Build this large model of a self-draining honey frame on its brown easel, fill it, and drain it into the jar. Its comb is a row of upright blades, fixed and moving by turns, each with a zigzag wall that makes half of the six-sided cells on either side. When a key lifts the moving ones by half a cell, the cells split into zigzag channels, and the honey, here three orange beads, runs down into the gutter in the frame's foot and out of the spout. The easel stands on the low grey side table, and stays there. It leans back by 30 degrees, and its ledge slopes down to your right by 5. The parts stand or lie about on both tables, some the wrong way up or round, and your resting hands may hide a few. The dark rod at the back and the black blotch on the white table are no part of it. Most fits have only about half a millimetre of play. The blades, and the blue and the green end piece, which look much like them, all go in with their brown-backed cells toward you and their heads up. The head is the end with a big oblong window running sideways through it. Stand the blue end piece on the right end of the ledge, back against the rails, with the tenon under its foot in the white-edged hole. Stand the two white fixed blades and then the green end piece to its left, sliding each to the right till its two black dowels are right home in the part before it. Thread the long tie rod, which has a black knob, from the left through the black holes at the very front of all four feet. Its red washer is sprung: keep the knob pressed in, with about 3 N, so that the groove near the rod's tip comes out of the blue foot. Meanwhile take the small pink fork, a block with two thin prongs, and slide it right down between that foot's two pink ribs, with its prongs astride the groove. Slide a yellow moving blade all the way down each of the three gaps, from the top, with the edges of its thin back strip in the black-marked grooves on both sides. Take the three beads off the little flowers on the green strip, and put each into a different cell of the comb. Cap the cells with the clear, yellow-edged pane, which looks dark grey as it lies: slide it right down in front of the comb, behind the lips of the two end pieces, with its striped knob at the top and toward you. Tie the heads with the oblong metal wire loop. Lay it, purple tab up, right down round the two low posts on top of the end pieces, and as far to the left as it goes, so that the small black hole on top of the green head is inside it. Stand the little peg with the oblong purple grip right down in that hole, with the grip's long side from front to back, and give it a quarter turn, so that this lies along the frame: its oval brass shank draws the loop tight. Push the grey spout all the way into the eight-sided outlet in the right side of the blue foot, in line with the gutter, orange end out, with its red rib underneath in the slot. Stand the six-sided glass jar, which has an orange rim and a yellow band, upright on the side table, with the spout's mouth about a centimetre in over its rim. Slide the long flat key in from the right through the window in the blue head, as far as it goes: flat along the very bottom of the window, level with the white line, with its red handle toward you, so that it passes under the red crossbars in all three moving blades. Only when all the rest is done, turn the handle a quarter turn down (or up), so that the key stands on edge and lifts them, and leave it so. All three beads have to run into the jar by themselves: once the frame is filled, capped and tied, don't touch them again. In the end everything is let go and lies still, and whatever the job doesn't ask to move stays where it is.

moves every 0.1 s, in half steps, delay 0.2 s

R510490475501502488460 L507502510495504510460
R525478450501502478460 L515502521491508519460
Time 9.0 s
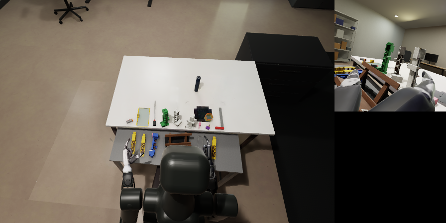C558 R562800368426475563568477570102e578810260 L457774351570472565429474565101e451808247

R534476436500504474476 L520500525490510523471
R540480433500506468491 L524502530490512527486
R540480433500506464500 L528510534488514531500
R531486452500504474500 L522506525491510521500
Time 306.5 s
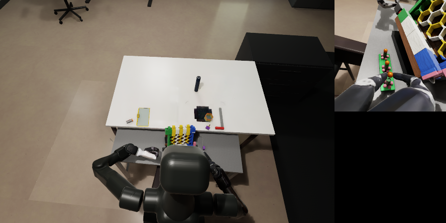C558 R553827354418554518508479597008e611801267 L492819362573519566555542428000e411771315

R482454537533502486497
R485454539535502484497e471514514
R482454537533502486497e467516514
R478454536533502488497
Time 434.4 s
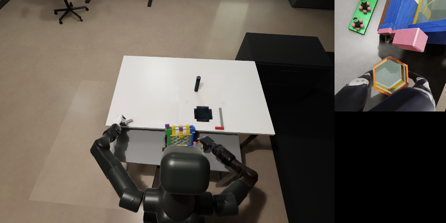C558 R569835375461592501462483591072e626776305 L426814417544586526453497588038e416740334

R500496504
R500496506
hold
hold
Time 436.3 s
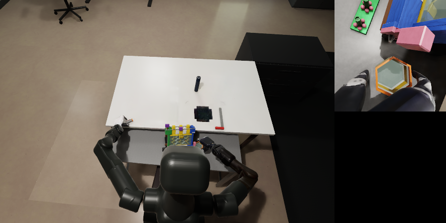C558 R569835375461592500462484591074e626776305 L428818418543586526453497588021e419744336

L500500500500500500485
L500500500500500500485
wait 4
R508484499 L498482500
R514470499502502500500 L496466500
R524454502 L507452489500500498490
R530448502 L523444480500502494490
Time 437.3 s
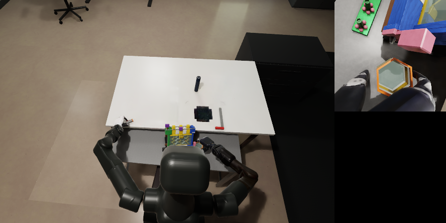C558 R569833374460592499461484591074e627775305 L429817417544586526453498588021e417742335

R530450498508496495500 L538450467497506488490
R526452494514494493500 L543454459495506486490
R523458490516494493500 L543460457495504486490
R519460487517490491500 L543460459495506486490
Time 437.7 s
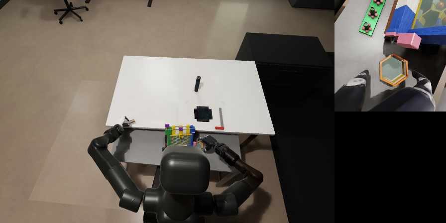C558 R572824373461592502459481589074e632770303 L436809411550584521456504590021e413734332

R517462485519488491500 L545462459495506484490e489456489
R515460481519486491500e524488468 L547462457495506484490e491454491
R515476487514492493500e514498473 L530472474499504492490
R511480483512492495463 L530470476499504492490
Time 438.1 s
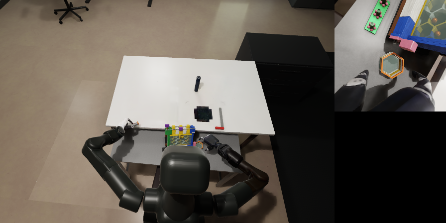C558 R574815371465593511450471582074e636766300 L445803401560579515460513591021e410727329

R509474479516488493463 L540470465495506488490
R511460479521486491487 L549466457493506484490
R511472487514492493500 L530476472497504490490
R511474487514492493500 L532476474497504490490e504472498
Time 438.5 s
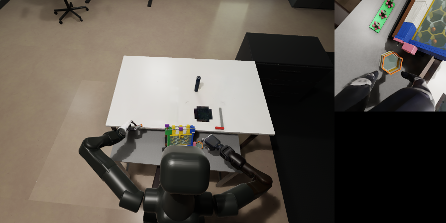C558 R574810368467593518443465575039e639764296 L453798395566574510465519592021e408723328

R509466485520488493500 L542474467495504488490e504470500
R507458480522486493500e518484471 L553466458495508486490
R509474485514492493500e510492477 L534474476499506490490
R507480483512492493500 L532476476497504490490
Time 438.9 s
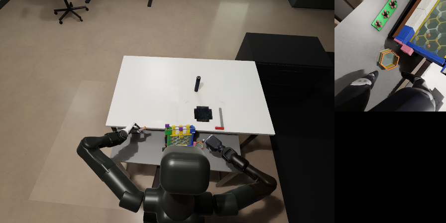C558 R575803366469591527436459566039e642761292 L462794387572569505470525592021e408719327

R503472480515488491500 L544474469495504486490
R503460480521486491500 L557468460495508482490
R505472488514492495500 L536478475497506488490e506482504
R505476488514492495500 L537480477497504488490e510482505
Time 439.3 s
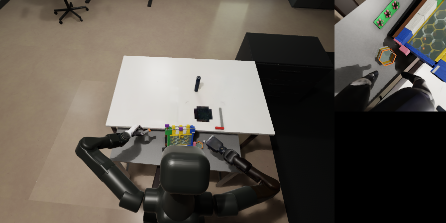C558 R575798363471589534430456556039e644758289 L470790381578562499476531592021e408717326

R501468484518488493500 L548478471495506488490
R499460480519486491500 L564474462493510484490
R503472486514492493500 L544480475495506488490
R501472486516490493500 L544482475495506488490
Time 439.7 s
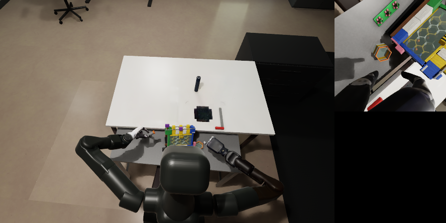C558 R574792360472587541425453546039e646755286 L478786375583555494483536592021e409715327

R499466484520488493500 L554482468495506484490
R495460480522486493500 L566480461493510480490
R499476486514492493500 L542488475495506488490
R497474486512490493500 L543492477493506488490
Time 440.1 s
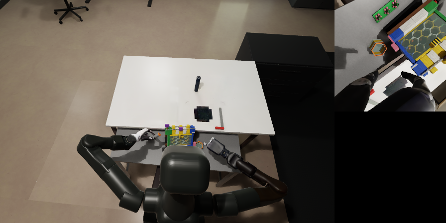C558 R573786357471582549420451534039e648751284 L489782370588546489491540591021e410715328

R495466484518488493500 L556488474491506485490
R493456482523486490500 L568484467491510481490
R497472488514490493500 L545490477495508488490
R495472486514490495500 L545494479493506488490
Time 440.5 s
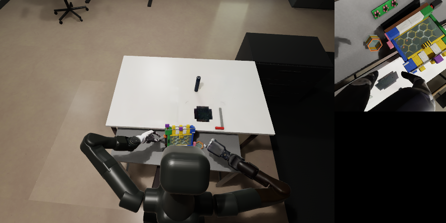C558 R572780354471578556415452523039e649748283 L498779365592536483499545589021e413717332

R491462485520488493500 L561492476491506483490
R487456483521486491500 L574490471491510481490
R493472488514490493500 L547496479493508488490
R493474488514490495500 L547498483493506486490e519534517
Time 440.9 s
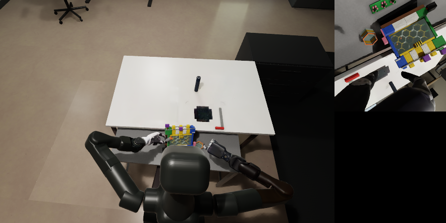C558 R570774351470573561412454512039e650745281 L509777361594525477508549587021e417721336

R491468489518488493500e503492490 L561496484491506483490e526546522
R489462485520488493500 L575498479489510479490
R493480488512492497500 L549500487493508486490
R497490488506494498500 L549502487493506486490
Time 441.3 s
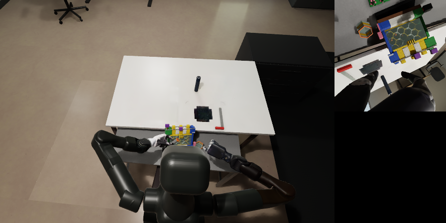C558 R568767350468567567410457500039e651743280 L520776358595514471518551584021e422727340

R497488492508496495500 L561500490491506483490
R497484492510494495500 L577502483489510479490
R498488494506496498500 L551502487493508486490e525554510
R500494498 L549504491493508486490e524560506
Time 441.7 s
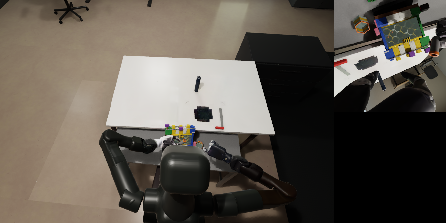C558 R567766348467565568409458496039e651742280 L531776356594502466528553580021e429735343

R500498498 L560506494491508483490
L577508487491510479490
L553504488493506486490
L547506491493506488490
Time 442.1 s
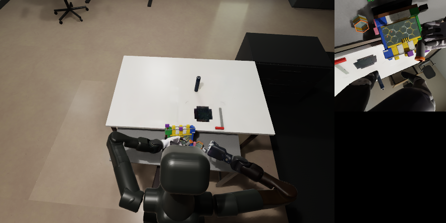C558 R567765348466565568409458495039e651741279 L542776355592490462538553576021e436744346

L548502495493508486490e534554498
L550504495493506484490e536560494
L542506493493504486490
L534508494495504492490
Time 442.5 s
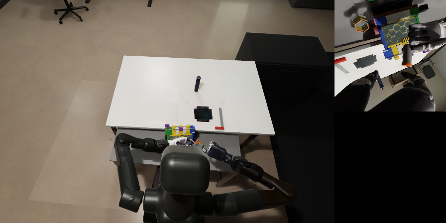C558 R567765348467565569409459495039e651741279 L551776354589480459545552572021e443752347

L524500496498504494490
L518498499498502494490e514524495
Re500510496 L516500501498502494490e512526493
Re500512496 L518504497498502494490
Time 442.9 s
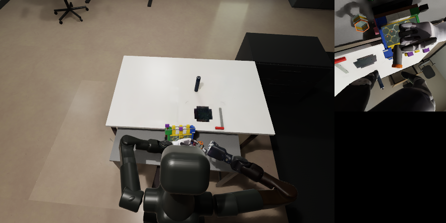C558 R567765348467564569409459494039e651741279 L556777354587475458549552570021e448758346

R500506498 L518504497
R500506498 L518502495500504496490
L516500497500504494490
L512500497
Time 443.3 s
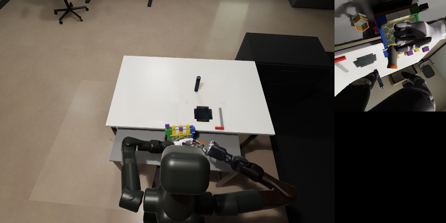C558 R567765348467564569409459494039e651742279 L559778353586472457551552568021e450761345

L506500498
hold
hold
hold
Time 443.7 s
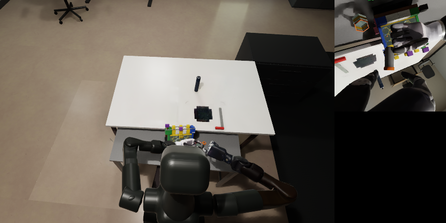C558 R567765348466564569409459494039e651743279 L560778353585470456553552568021e452762345

R497508510
R493514517
R491516519
R491510515500498500500
R493508513
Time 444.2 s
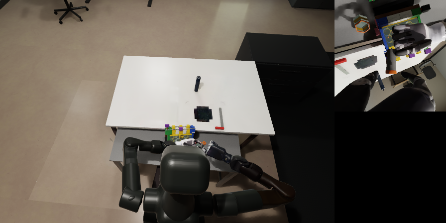C558 R567768349467565568409459495039e650745280 L561778353585470456553551568021e452762345

R493506515
R493508513
R493508513
R495506510
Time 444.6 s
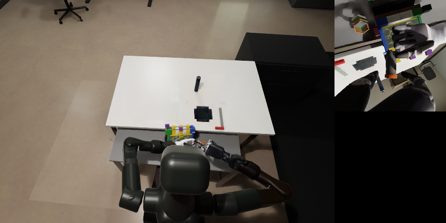C558 R566770352467565568409459495039e649748283 L561778353585470456553551568021e452762345

R496502506
R498500504
hold
hold
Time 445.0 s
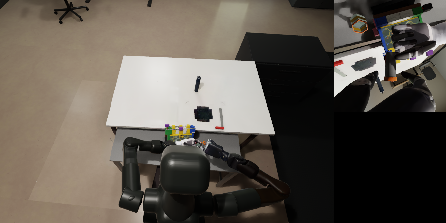C558 R565771353466565568409459494039e648750284 L561778353585470456553551568021e452762345

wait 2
R498500506502498500500
R497504510504498500500
R496502506
R496500500
R498498498500498500460
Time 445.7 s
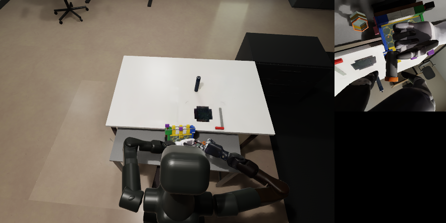C558 R565771354467564569409460493039e648750285 L561778353585470456553551568021e452762345

R498498498500498500460
R498498500500500500486
R500500500500500500486
R500500500500500500486
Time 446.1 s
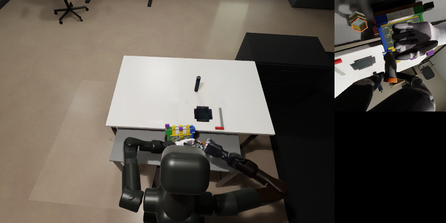C558 R565771354466564569409460493019e648751285 L561778353585470456553551568021e452762345

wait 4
L500500500500500500522
L500500500500500500522
L500500500500500500511
hold
hold
hold
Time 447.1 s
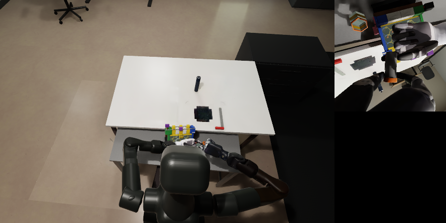C558 R565771354466564569409460493019e648751285 L561778353585470456553551568031e452762345

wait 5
L484508507
L469514514500500502500
R502502500498500502490 L451514509504502498500
R502506502496502502490 L440508500508504493500
R506510506494502504490 L435502484511504487516
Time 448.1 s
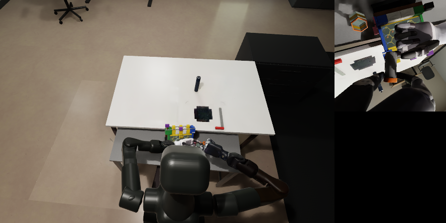C558 R565771354466564569409460493019e648751285 L556778354583470454555549568031e448763344

R509514507492504505490 L432498473517504481516e435542456
R507512508492504505490 L448500475511502485508e451546457
R509518509488504507490 L445502482511496485500
R513526515485506509490e498498506 L436498474521498483500
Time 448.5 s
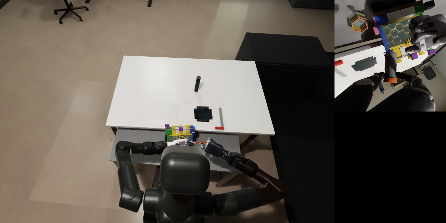C558 R566772356466566567409458496019e648751285 L545778350579467448561536570044e438766339

R511522513488506507490e500496506 L447498482515496485500e454542449
R520524523485510511490 L443502486517490487500e452550437
R526532534477512518490 L433498483523486482500
R520530525483510509490 L449502487513490489500
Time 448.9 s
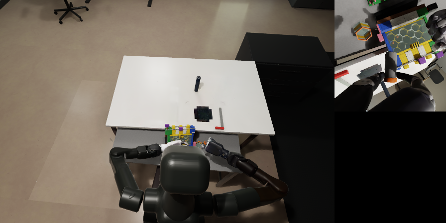C558 R568778358465571561412452505019e647752286 L535776345576467444563517576044e429773330

R516532523483510511490 L451504489516486493500e462532440
R518538529475512518490 L441498484525482490500e459540423
R523548537471514518490 L431500485525474490500
R518548533471514520490 L431508485524472494500
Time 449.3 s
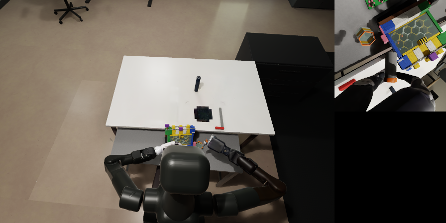C558 R574785364463576553418446521019e646754287 L524774343579471446556498583044e422779319

R514548531471514520490 L433504488524470496500
R514552529469514518490e488510527 L435504490524470500500e464528408
R508550528469514520490e486506529 L439504492522470503500e471530400
R508542530473516518490 L439506492518466503500
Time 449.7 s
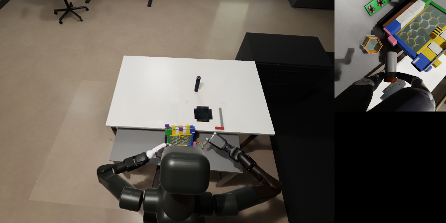C558 R577796369457582539429443542019e644758290 L512774340588480456539478589044e414782305

R502538528475514518490 L441508494518466505500
R497548520471514520490 L443504494518468507500
R493552515469514520490 L446504496519468509500e488514413
R491552513471514520490e480518525 L448506498517468511500e494518408
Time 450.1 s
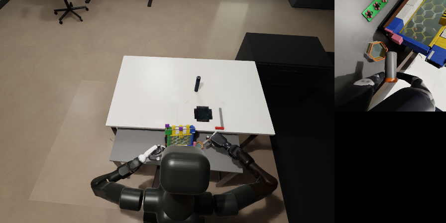C558 R579805374450582528443444560019e641761295 L501775339596489474520465591044e409786289

R487552511471514520490e480516527 L448510498515466511500
R487546517473514518490 L450508497515466513500
R485542517473514518490 L450506499515466517500
R481546509471512518490 L454506501513468517500
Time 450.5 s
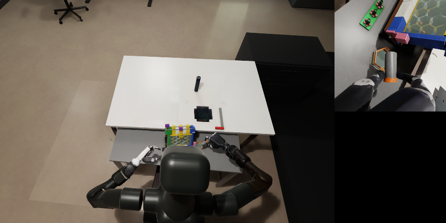C558 R579815376442580517457452577019e637765299 L492776339600500496504452588044e407786276

R484532503481508513490 L470504500507482510500e499500456
R484524503487506511490 L474504500505484510500e501500462
R486524501487506509490 L472504502509480513500
R488526501487506509490 L472502500509480511500
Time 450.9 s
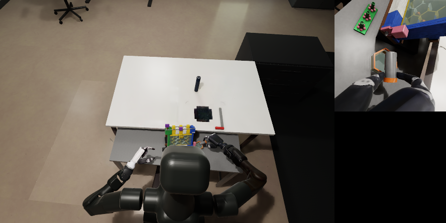C558 R576822377436576510467461586019e633769301 L485776340599510512495446584044e405785267

R490514501492504507490 L482502499502488506500
R488510499e497498508 L484502501502490506500
R486506495e498496506 L484502503505490508500
R488502497 L482502501505488508500
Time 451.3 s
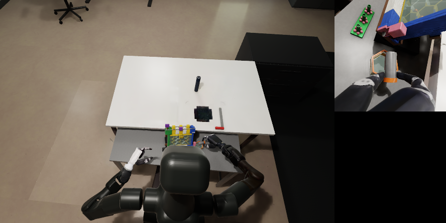C558 R574825377433574507470465589019e631771302 L481777340596515522491441581044e405784263

R486496501500502502490 L484502501505488508500
R484500499 L484502501503490508500
R484502497 L486500501503492508500
R490502497 L490498501502494504500
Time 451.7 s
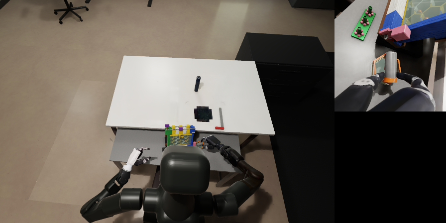C558 R572826376433574507471466589018e631771303 L478777340594519529488439578044e405784260

R496502498 L496498500
hold
hold
hold
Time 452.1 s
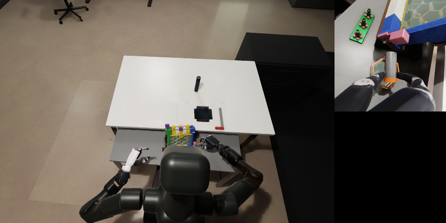C558 R571826376433574507471465589018e630771303 L477777340592521532488438577044e404783259

R492498499
R486498499
R482496499
R482496499
R484498497500502500490
R484498497
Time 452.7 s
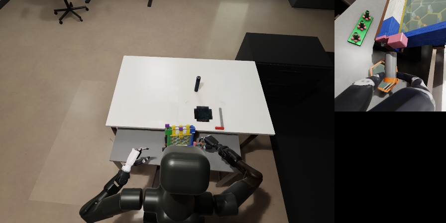C558 R569825376433574507471465589018e630772303 L477777340592521532487438577044e404783259

R486498497
R492500499
hold
hold
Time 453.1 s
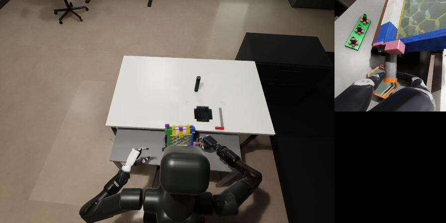C558 R566825376433574508472465589018e630772304 L477777340592521532487438577044e404783259

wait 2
R494498498500502502490
R490496497
R486496497
R486498495
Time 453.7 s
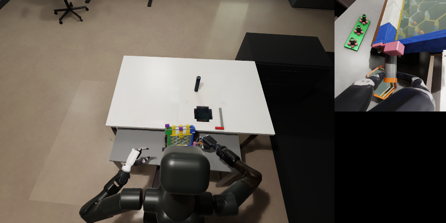C558 R565824376433574509473465590018e629772304 L477777340592521532487438577044e404783259

R486500495
R490504497
R490502497
R488500497
